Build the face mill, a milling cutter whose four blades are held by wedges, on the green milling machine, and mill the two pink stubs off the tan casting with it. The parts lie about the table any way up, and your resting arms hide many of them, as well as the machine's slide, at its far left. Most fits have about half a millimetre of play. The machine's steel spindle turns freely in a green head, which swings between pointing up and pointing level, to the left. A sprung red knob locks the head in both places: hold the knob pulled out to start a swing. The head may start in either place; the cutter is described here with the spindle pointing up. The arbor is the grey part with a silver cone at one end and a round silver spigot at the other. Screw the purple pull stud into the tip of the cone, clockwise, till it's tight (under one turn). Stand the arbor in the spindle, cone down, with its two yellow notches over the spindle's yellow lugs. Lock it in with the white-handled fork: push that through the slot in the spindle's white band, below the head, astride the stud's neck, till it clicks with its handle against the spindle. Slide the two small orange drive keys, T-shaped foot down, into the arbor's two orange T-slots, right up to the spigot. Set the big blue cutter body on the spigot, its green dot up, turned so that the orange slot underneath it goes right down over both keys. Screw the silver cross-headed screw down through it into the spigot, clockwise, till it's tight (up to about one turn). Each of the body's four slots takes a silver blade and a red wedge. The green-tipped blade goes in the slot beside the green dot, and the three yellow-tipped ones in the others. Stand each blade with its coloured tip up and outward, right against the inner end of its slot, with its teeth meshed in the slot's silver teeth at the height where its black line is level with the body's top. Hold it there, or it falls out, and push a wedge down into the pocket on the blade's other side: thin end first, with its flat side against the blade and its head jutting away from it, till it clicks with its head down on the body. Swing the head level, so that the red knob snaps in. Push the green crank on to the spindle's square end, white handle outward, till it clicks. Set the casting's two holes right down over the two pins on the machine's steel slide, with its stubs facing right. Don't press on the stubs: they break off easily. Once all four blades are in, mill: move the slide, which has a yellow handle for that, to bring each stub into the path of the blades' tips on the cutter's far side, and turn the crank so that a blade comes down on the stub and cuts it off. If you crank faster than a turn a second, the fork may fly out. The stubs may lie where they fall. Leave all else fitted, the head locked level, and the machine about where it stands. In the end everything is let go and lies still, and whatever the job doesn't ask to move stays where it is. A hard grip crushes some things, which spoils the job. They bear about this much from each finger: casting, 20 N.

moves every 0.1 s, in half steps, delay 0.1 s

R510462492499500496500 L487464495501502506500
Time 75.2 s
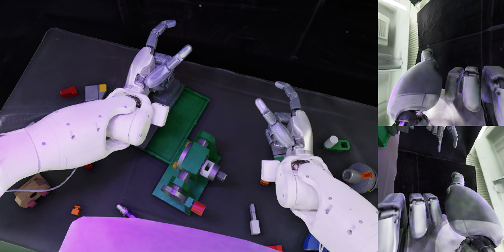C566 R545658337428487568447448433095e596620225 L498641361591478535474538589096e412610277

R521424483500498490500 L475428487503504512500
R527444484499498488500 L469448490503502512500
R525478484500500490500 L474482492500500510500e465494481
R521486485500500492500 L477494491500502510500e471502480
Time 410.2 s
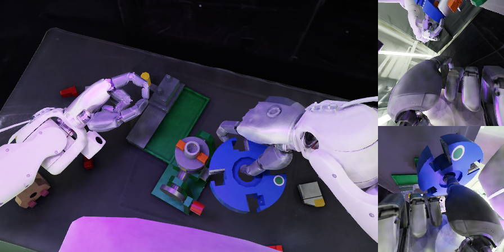C566 R525640299478597488543499410051e601610225 L480634324600505491509491599000e386619246

R476492513500498500490
R476492513
R476492513500498500490e493482522
R476492512500496502490e493478522
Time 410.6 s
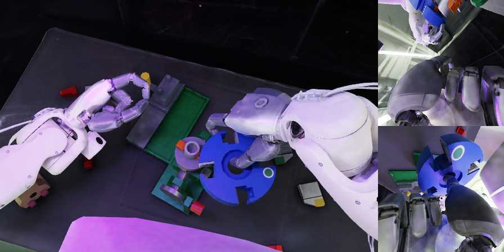C566 R520638301478597487544499410051e598610230 L480635324600504491509491599000e386621245

R476490513
R476492513 Le506514490
R476492513 Le506516488
R474492514500498500490
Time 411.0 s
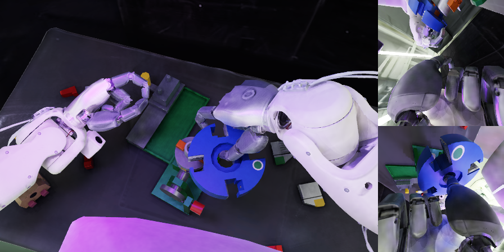C566 R515637304477597488546499411051e596608234 L480634324600505491509491599000e387622244

R476492513e489476523
R478492511500498500490e491472523
R481490515
R480494511500498500490
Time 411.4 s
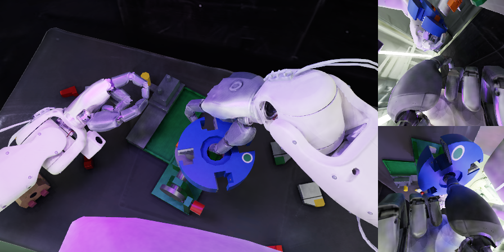C566 R510635307478597487547499412051e593605239 L480634324600504491509491599000e387623243

R483496508 Le506514490
R485500507 Le506514490
R487502507502498500490e494484512
R487502507e496480511
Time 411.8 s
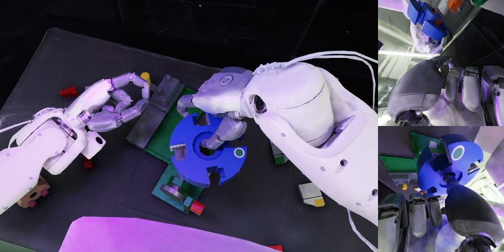C566 R507635309478597487548499412051e591604242 L480635324599504491509491599000e388624242

R488500509
R489502507
R491500506
R491500506 Le506514490
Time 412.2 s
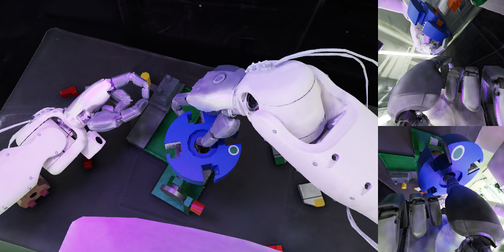C566 R505636310478597487548499412051e590602244 L480634324600504491509491599000e388624242

R491502504500498500490 Le508514490
R493502504
R493500504e497486507
R493500504e497484507
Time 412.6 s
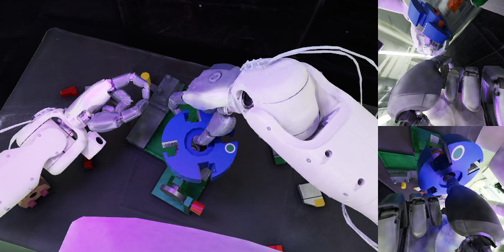C566 R503636311478597487549499413051e588602245 L480635324599504491509491599000e389626241

R493498506
R493500504
R493500504
R495500503 Le508512490
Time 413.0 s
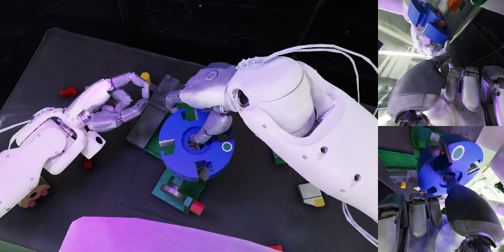C566 R502637312478597487549499413051e587600246 L480634324600504491509491599000e389626241

R495500503 Le508514490
R493500506
R493500504500498502490
R493500504
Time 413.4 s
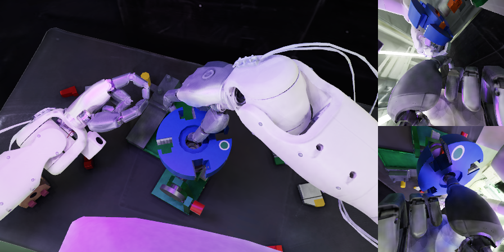C566 R501637313478597487549499413051e586600247 L480635324599504491509491599000e390627240

R497500503
hold
hold
hold
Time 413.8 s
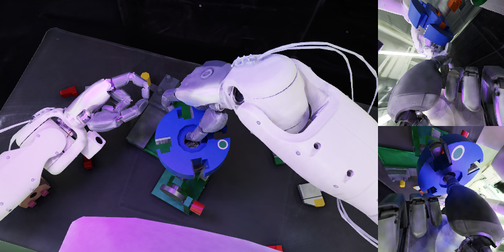C566 R500637313478597487549500413051e586600247 L480634324600504491509491599000e390628240

R498502500
R498506498500498498490
R498508498
R500506500
R500506500
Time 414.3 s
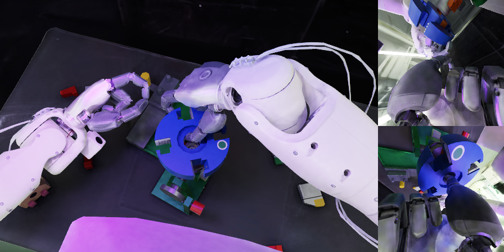C566 R500638313479597487550499414051e585600247 L480635324600504491509491599000e390628240

R498504498
hold
hold
hold
hold
R500500500
R502500500
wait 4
R500502500
R500506500
R500508500
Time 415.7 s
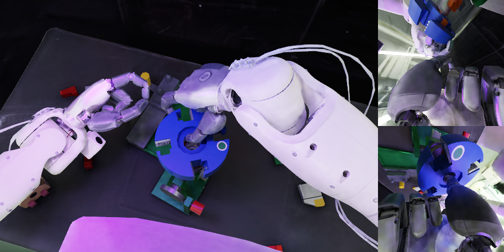C566 R500639313479597487550499414051e585601247 L480635324600504491509491599000e390628240

R500508500
R500506500
R500508500
R500508500
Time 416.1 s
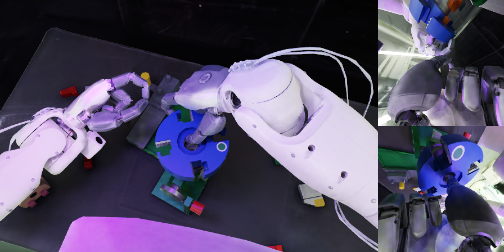C566 R500641313479597487550499414051e585601247 L480635324600504491509491599000e390628240

R500506500
R500506500
R500508500
R500508500
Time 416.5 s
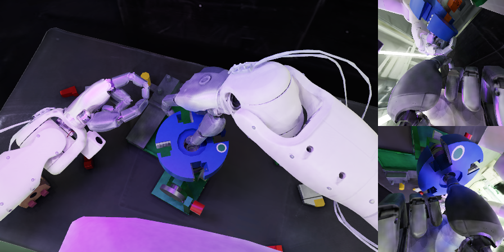C566 R500642313479597487550499414051e585602247 L480635324600504491509491599000e390628240

R500508500
R498506500
R498506500
R500508500
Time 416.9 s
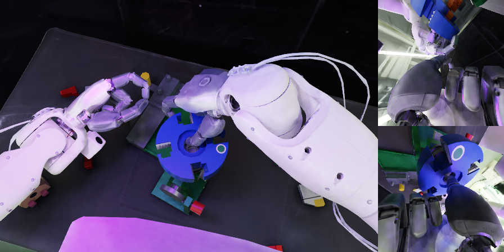C566 R500643313479597486550499414051e585602247 L480635324600504491509491599000e390628240

R500508500
hold
hold
hold
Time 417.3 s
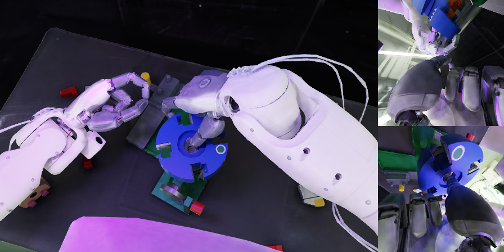C566 R500644313478597487550499414051e585603247 L480635324600504491509491599000e390628240

hold
R500502500502500498517
R500502500502500498517
R500502500500500500515
hold
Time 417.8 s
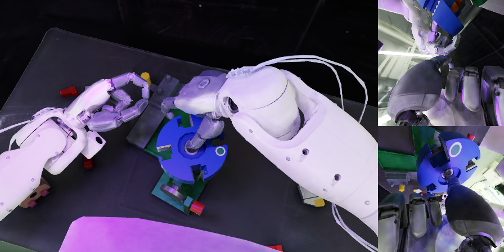C566 R500645313479597487550499414061e585603247 L480635324600504491509491599000e390628240

hold
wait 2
R500464500
R500428500
R500454502
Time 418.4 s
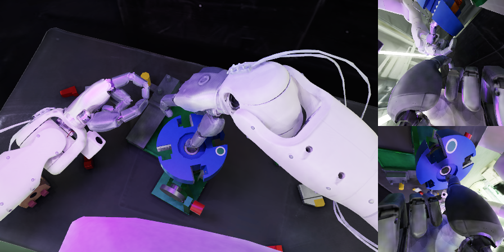C566 R499642313479597487550499414063e585602247 L480635324600504491509491599000e390628240

R500492500
hold
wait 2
L490508502504502507500
L480514504508504517500
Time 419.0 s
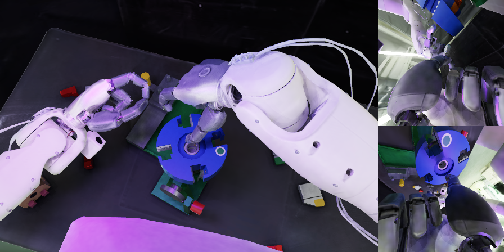C566 R499636313479597487550499414063e585600248 L480635324599506491510491599000e390627240

L478514503509506521500
L486510501505504513500
L484510502507504513540
L480514502510504518540
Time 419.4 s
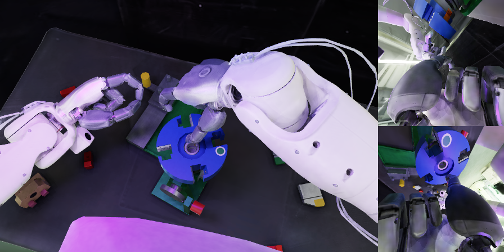C566 R500636313479597487550499414063e585600248 L476638325598518488514487598008e387624241

L479516505508504519540
L484512502505504513538
L486510501507504513525
L482514502508506517509
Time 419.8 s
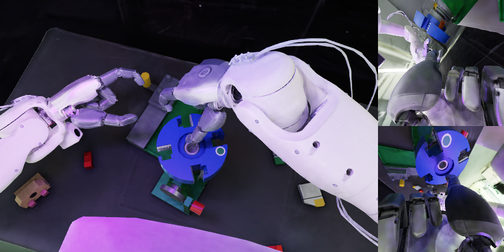C566 R500636313479597487550499414063e585600248 L472641326594531487519484597067e385620242

L478514503508506519500
L484508503507504513500
L484510503507504513500
L480516502508506519500
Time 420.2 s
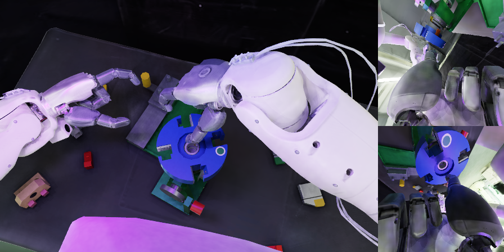C566 R500636313479597487550499414063e585600248 L468643326589542486524481595071e384617244

L478516503509506521500
L486508501507504513500
L486508501507504513500
L480514502508504519500
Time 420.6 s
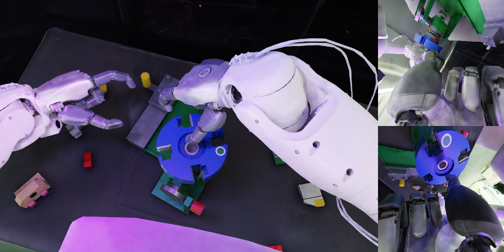C566 R500636313479597487550499414063e585600248 L464646327583554485530479593071e382614245

L479516505508504519500
L486510503507504513500
L486510501507504513500
L480514502508506517500
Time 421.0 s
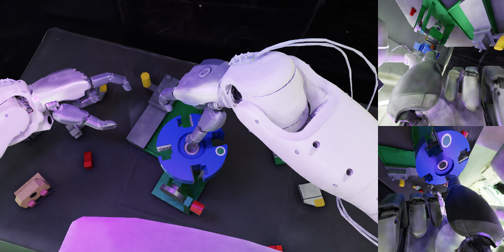C566 R500636313479597487550499414063e585600248 L461649327575565486535478591071e381612245

L478514503508506519500
L486510501505504513500
L484510502507504513500
L480514502508504519500
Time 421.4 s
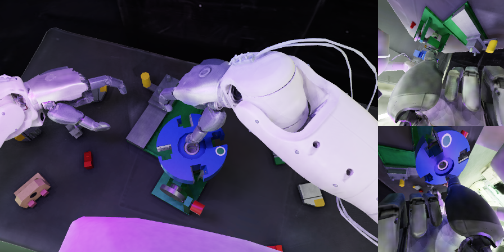C566 R500636313479597487550499414063e585600248 L457652328566574487541478588071e380610246

L479516505509504521500
L486510503507504513500
L486510501507504511500
L480514502508506517500e494476508
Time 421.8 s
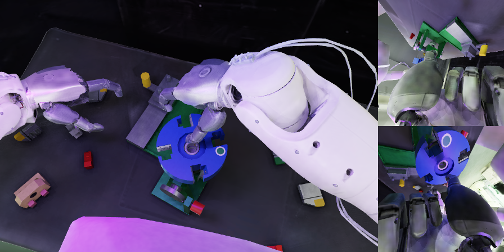C566 R500636313479597487550499414063e585600248 L453655328556582490547478586071e380607247

L479514505509506521500e494474510
L483508506507502515500
L486510501507504513500
L480514502508506517500
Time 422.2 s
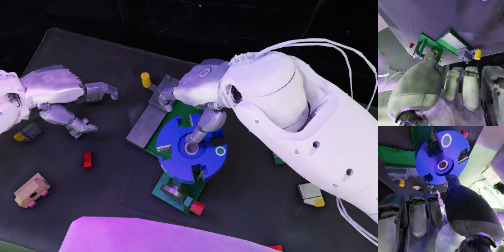C566 R500636313479597487550499414063e585600248 L450658329545589493552480583071e379604248

L479514505508506519500
L486510501505504513500
L486510501507504513500
L480514502508504519500
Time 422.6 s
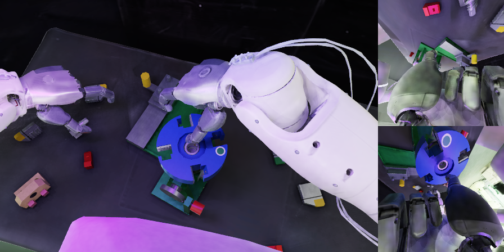C566 R500636313479597487550499414063e585600248 L446660330534594496558482580071e378603248

L479516505508504519500e497480505
L486510503507504513500e497482505
L485506505507504513500
L480514502508504517500
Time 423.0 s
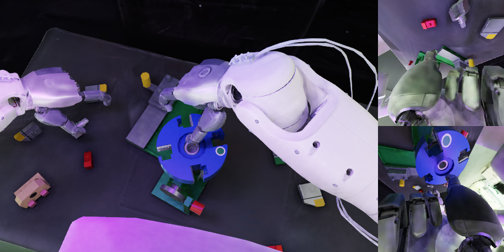C566 R500636313479597487550499414063e585600248 L442663330523597501562485577071e378600249

L478516503508504519500
L484510503505504513500
L486510503507504513500
L482516502508504519500
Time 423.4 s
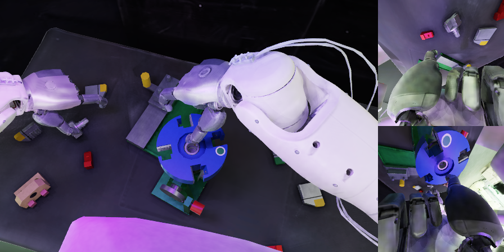C566 R500636313479597487550499414063e585600248 L439666331511599506566489574071e378599249

L478516503508504519500e497482507
L484510503507504513500e497480507
L485504505507504513500
L484510503507504515500
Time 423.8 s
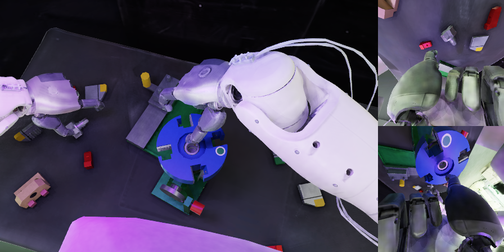C566 R500636313479597487550499414063e585600248 L435669331499599511569493572071e377597249

L484512503507504513500
L486512501505504511500
L490510502504502509500
L492510502504502507500e502486508
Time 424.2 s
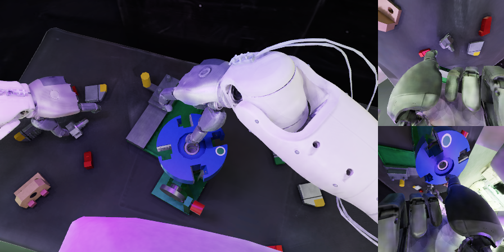C566 R500636313479597487550499414063e585600248 L432672332490598516572496569071e377596249

L494510501503502505500e502486510
L494504508
L495508503501500504500
L496508501501502504500
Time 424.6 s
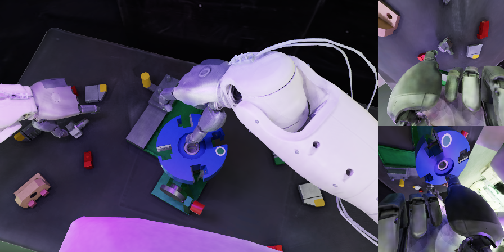C566 R500636313479597487550499414063e585600248 L431674332487598517573498569072e378595251

L496508501501502504500
L496508501
L496506501502500502500e502488508
L497506503e502484510
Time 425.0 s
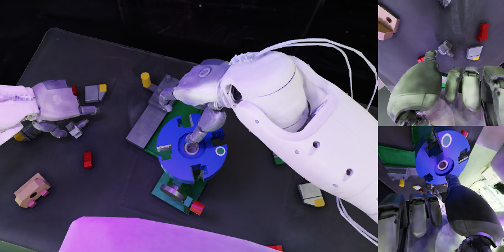C566 R500636313479597487550499414063e585600248 L430676332484597518573499568072e378595251

L497500507502500502500
L498504502501502504500
L496506501
L496506501
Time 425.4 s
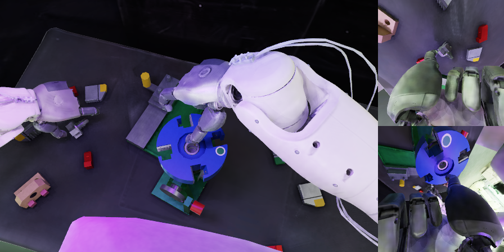C566 R500636313479597487550499414063e585600248 L429677333482596520573500568072e379594252

L498506500500500502500
L498506500
L498506500502502502500e502488508
L498506500503502503500e502486510
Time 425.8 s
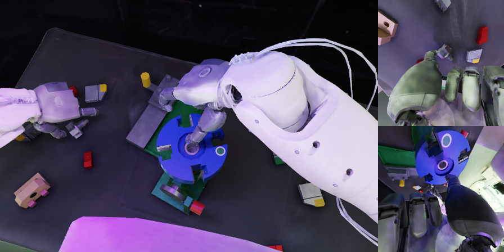C566 R500636313479597487550499414063e585600248 L428678333481596520574501568072e379594253

L497498507
hold
hold
hold
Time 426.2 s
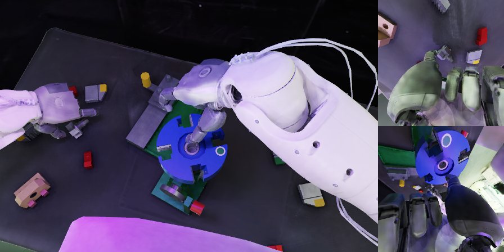C566 R500636313479597487550499414063e585600248 L428679333480596521574501567072e379593254

hold
L500506500503502497500
L500512498507504494500
L498514498507502494500
L498512500505502495500
L498510498505502495500
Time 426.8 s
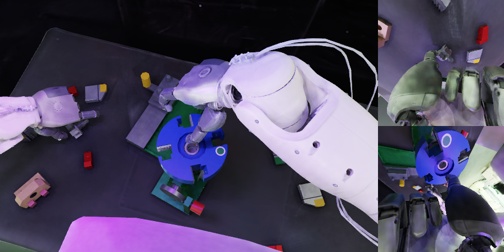C566 R500636313479597487550499414063e585600248 L428681333483595525575496566072e379593253

L500508498
L498508500e504490509
L498508502e505490511
L500500508
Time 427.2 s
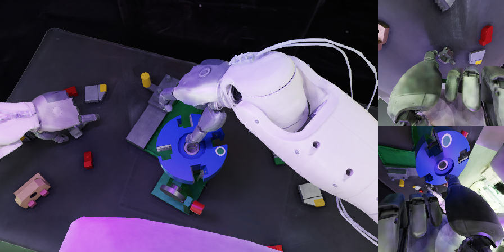C566 R500636313479597487550499414063e585600248 L427683333486595527576493565072e379592254

L500506502
L500506502
L498506502
L498506502
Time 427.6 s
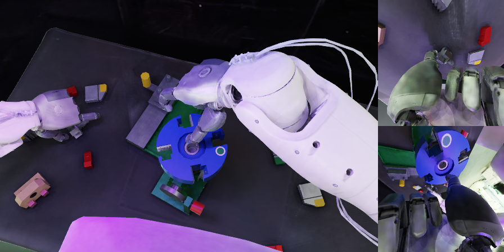C566 R500636313479597487550499414063e585600248 L427684334486595528576493565072e380593255

L500508502
L500506502e505490511
L500506500e505488511
L499500506
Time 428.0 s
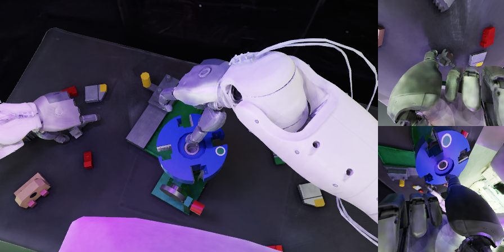C566 R500636313479597487550499414063e585600248 L427686334486595527576493565072e381592256

L498506502
L500504502
L500502500502500500460
L500500500502500500460
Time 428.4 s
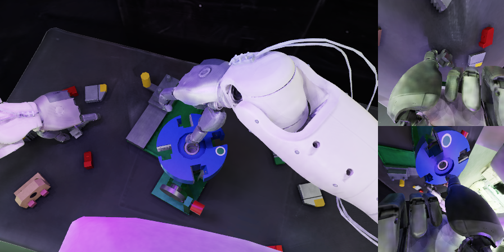C566 R500636313479597487550499414063e585600248 L427686334486595528576492565062e381592257

L500500500500500500460
L500500500500500500460
L498500500500500500460
hold
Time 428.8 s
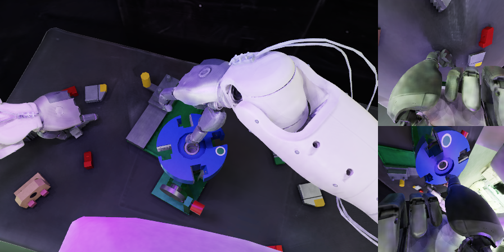C566 R500636313479597487550499414063e585600248 L427687334486595528576492565053e381592257

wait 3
R502498500498502502500 L502488500500500498490
R502496500497504507500 L504478499
R502496500498506509500 L504472499501500496490
R500496500496506509500 L504472499
R500496500496504509500 L504472499501500496490
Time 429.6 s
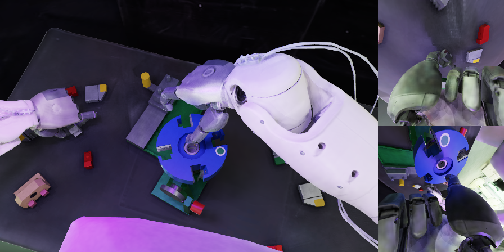C566 R500635313474596486548500412063e586601247 L428682334488595528576490564053e380590255

R502494500498504509500 L504472499
R502494498496506511500 L504472501499498496490
R500496500498504509500 L504480501e498484500
R500498500497504507500 L508482498501500494490e498486498
